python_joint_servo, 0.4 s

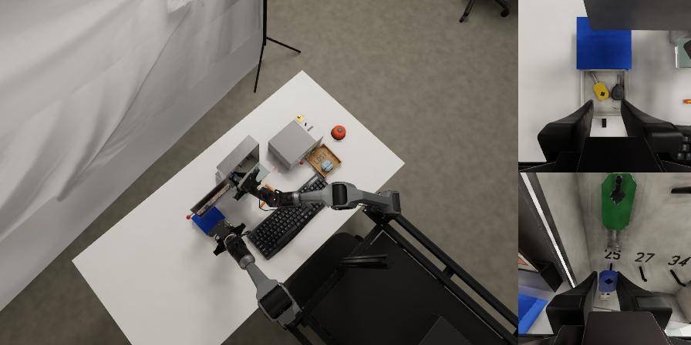R joints 36 144 -110 84 -32 -69, 537 87 119, 92 19 -35, 20 -98 0, 26. L joints -5 99 -57 4 32 -9, 375 280 82, 34 1 -94, 3 -100 0, 42. Camera 189 252 1434, 21 -19 -96, -68 -73 -1
right.servo_j([0.629, 2.512, -1.917, 1.459, -0.557, -1.196])
right.gripper.move(0.026)
left.servo_j([-0.095, 1.735, -0.997, 0.072, 0.561, -0.164])
left.gripper.move(0.042)

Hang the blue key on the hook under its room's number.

right.servo_j([0.617, 2.545, -1.976, 1.494, -0.547, -1.244])
right.gripper.move(0.016)
left.gripper.move(0.043)
